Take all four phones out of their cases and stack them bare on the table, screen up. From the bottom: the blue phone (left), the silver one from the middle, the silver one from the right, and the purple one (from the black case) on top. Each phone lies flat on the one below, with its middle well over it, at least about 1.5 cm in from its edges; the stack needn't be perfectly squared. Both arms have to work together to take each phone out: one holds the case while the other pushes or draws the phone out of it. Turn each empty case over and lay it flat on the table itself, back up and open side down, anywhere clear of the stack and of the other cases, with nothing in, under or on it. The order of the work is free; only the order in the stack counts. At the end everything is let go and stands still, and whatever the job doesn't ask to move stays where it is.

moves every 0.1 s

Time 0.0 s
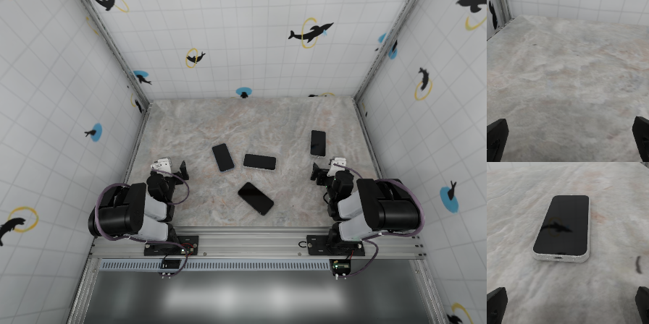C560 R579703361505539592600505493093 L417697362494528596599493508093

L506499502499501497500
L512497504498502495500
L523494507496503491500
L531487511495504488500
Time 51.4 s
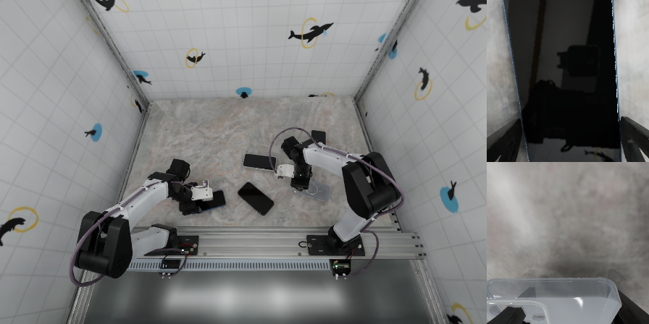C560 R551712339516599496525500597052 L448711322532595502517496402073

R504502490494500498490 L498500500
R503502492495500498490 L498500500
R503502493496499498490 L498500500
R502502494496500498490 L498500500
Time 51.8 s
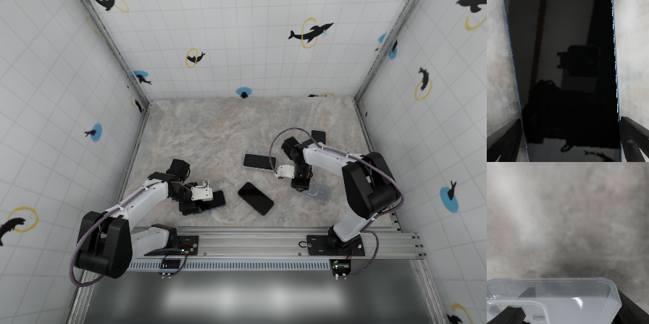C560 R552712338516598494525502597052 L448711322532595502517496402072

R502502494497500498490 L498500500
R502502494497500498490 L498500500
R502503495497499498490
R502503495497499498490
R502503494497499498490
R502503494497500498490
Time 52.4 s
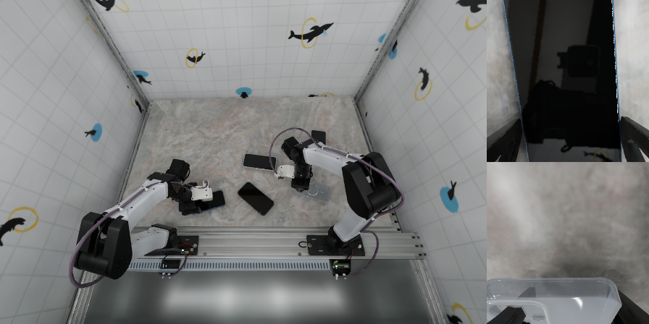C560 R552712338516598494525502597052 L448711322531595502518497402072

R502503494497500498490
R502503494497499498490
R502503494497499498490
R500502494497500500519 L500500500500500500521
R498502495498500502519 L500499499500500500521
R500502496499500505517 L500498499500500500516
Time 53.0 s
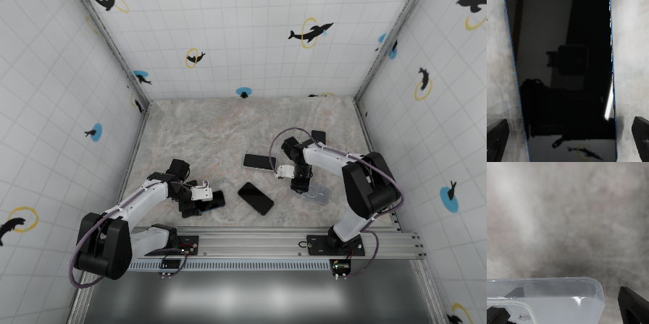C560 R551712338515599494525502597069 L448711322532595503518497402092

R502503497500500507500 L500497499
R502503497502499510500 L499492499
R501503499505499513500 L500487500
R499502501507499514500 L502477502498501500500
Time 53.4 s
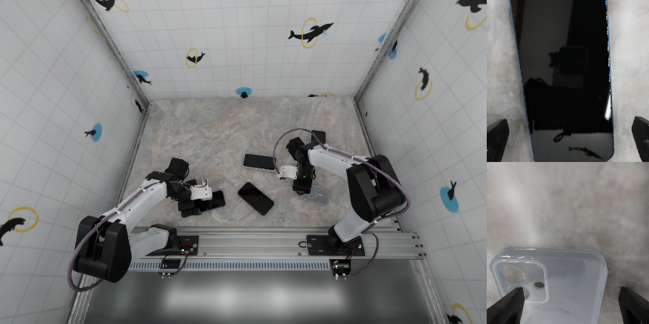C560 R552712337509599493526505596069 L448709322532595503518497402092

R497503503507498514500 L505470503496502501500
R496498504505498511500 L514471508494506502500
R496493505504498508500 L522477512491510503500
R496492505504498506500 L519490507490509503500
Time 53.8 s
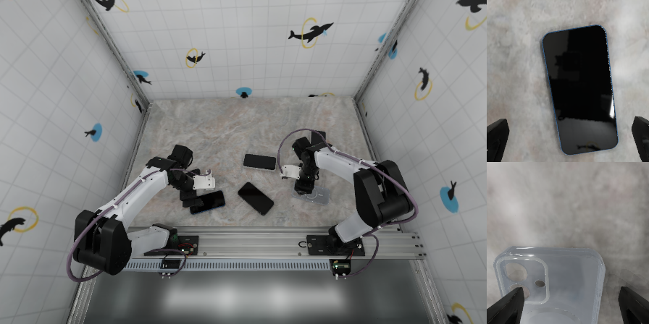C560 R551711337499600496525504597069 L453697328532595501510497401092

R497484505504499505500 L520497511491508504500
R498478504503499504500 L523498513493508504500
R499474504502499503500 L527498519494509504500
R500472501 L529499522495508503500
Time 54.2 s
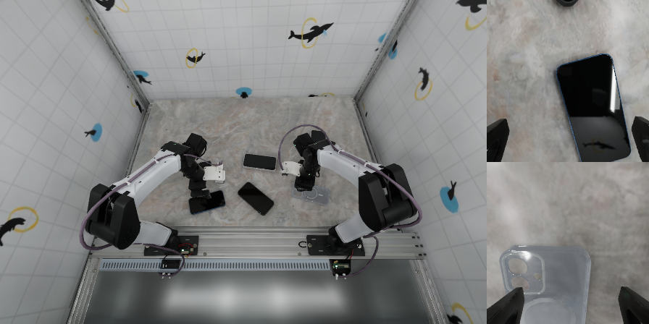C560 R550706339496600500525501597069 L462695335529595494500493400092

R502473497 L529500522495506503500
R503474494 L529502521496506503500
R503481494 L530504522496505503500
R503488494 L530506522496505503500
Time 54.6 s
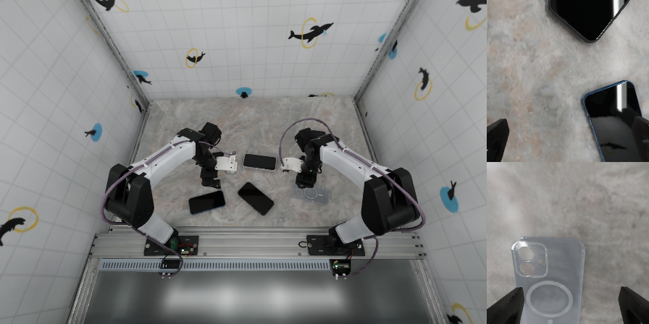C560 R550700339495600500524501597069 L471693342528596492493493400092

R503494495 L529507522496504503500
R502495496 L529510522497504503500
R501495498 L530512521497504503500
R501495499 L529514521497503503500
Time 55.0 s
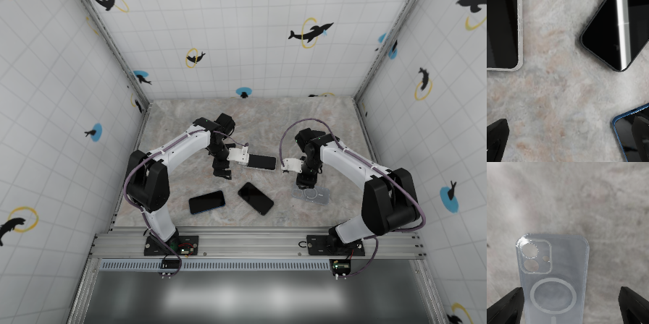C560 R550700338496600499524502597069 L483692353528596491487495401092

R502497499501500500500 L530516522497503503500
R502499499501500499500 L530518523497502502500
R502500500502501498500 L530519522498502502500
R503500500 L529522521498502502500
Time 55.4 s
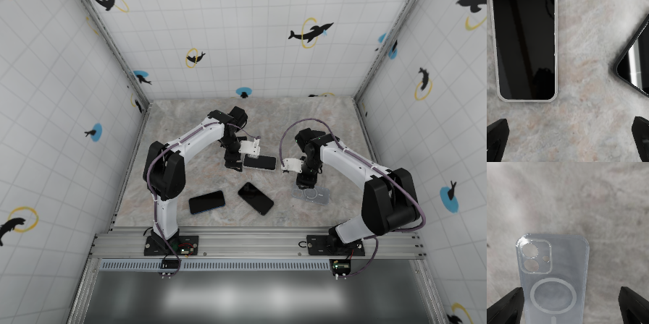C560 R550700338496600499524502597069 L494693362529595493483497401092

R503500500 L527522518498502502500
R503500500 L524523517498501502500
R503500500 L520522513497501503500
R503500500 L512520507497500503500
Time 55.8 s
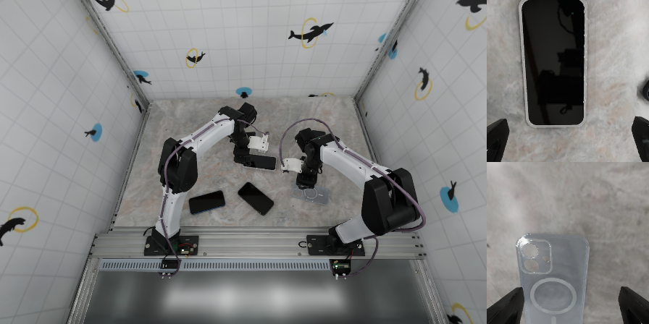C560 R550700338496600499524502597069 L502695368530595494481500402092

R503500500 L509520504497500503500
R503500500 L507521502496500503500
R503500500 L510521505497500503500
R502501499 L510522505497500503500
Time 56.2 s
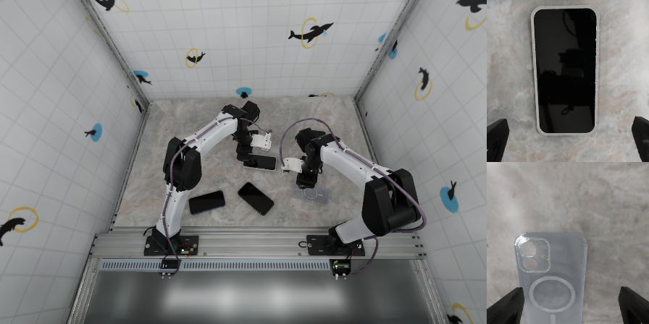C560 R551700338497600500525501597069 L505696371531595495481501402092

R501502499 L508523502497500503500
R501502499 L507522502497500503500
L506521502497500503500
L505518501497500502500
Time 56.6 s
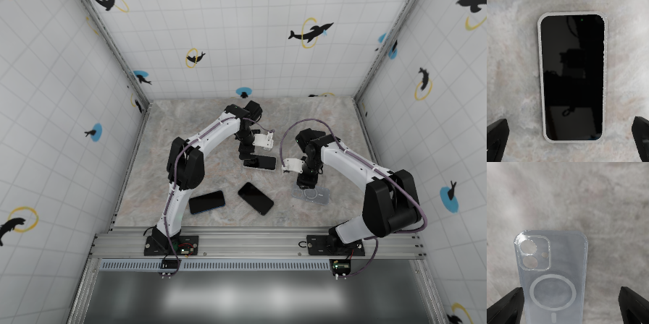C560 R551700338497600500526501597069 L507696372531595495480502402092

L504516498496500501500
L503516497496500502500
L503516497496500502500
R499501501 L503516497496500502500
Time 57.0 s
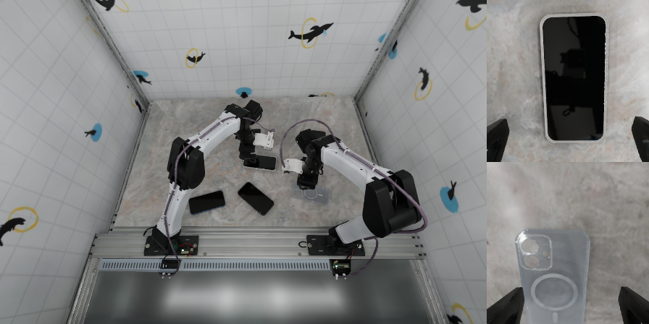C560 R552700338497600499526501597069 L507696372531595496480502402092

R499500502 L503518497496500502500
R499500502 L503518496496500502500
R499500502 L503518497496500502500
R499500502 L503518497496500502500
R499500502 L503518497496500502500
R499500502 L503518497496500502500
L503518497496500502500
L502517497496500502500
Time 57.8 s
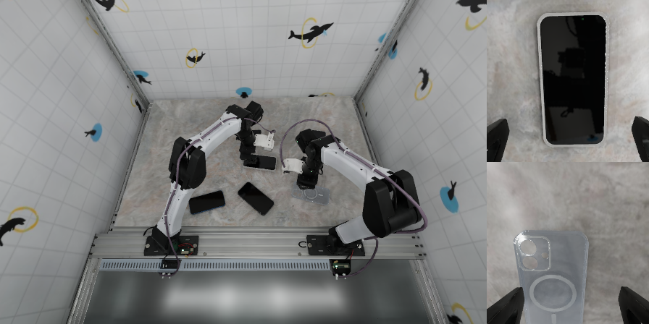C560 R551700338497600500526501597069 L507698372530595495480501402092

L501511497
L501504499
hold
hold
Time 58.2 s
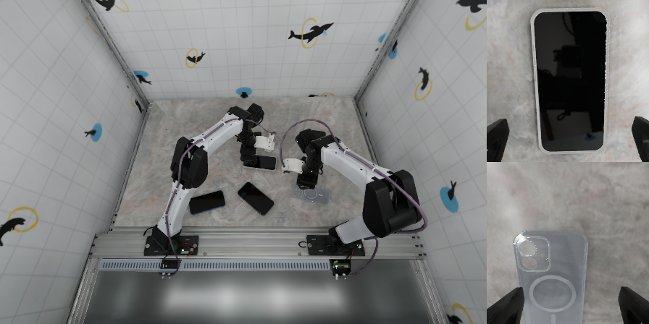C560 R551700338497600500526500597069 L508701372529595493480498402092

hold
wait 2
L512499502501499491500
L523498505502499483500
L529507500501500480500
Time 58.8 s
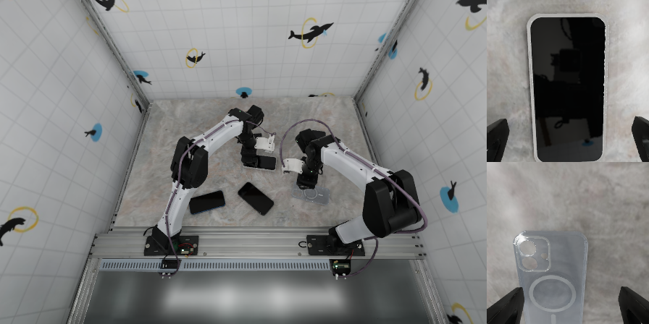C560 R551700338497600500526500597069 L509704371533594490481496402092

L532508497502501480500
L527509498502501484500
L523507500503501489500
L519506502503501492500
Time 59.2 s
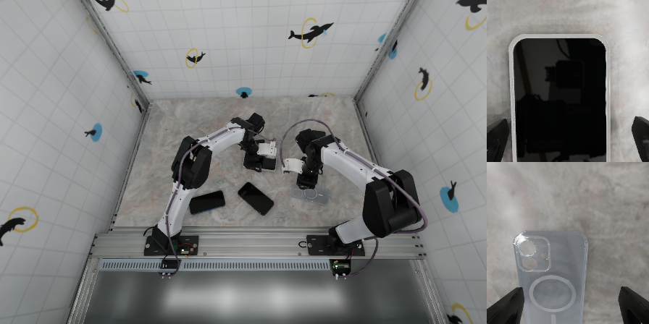C560 R551700338497600500526500597069 L514710368541590488481496402092

L512507502502501494500
L509513500500500496500
L508517498
L507516498
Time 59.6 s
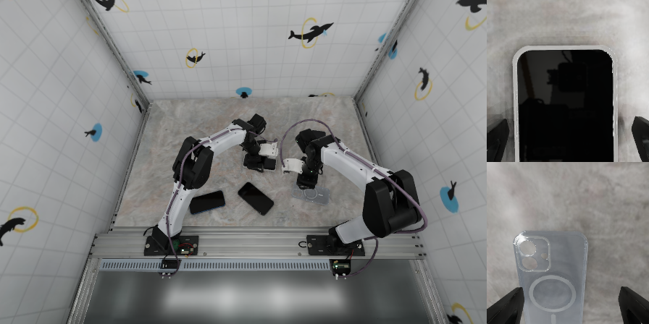C560 R551700338497600500526500597069 L516712368542590489481497402092

L507515497
L506513498500501498500
L505513497
L503513496
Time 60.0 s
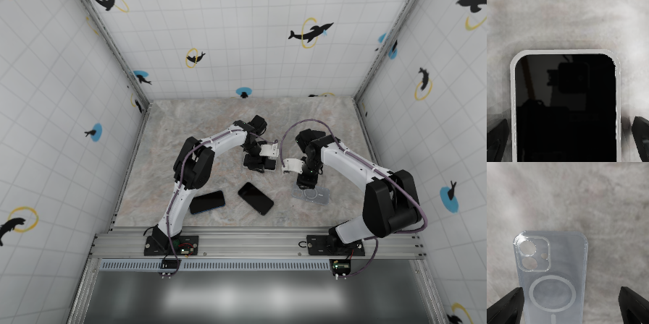C560 R551700338497600500526500597069 L517713369543590489481497402092

L500509499500501501500
L496505502501500503500
L497505502
L497505503
L497505502
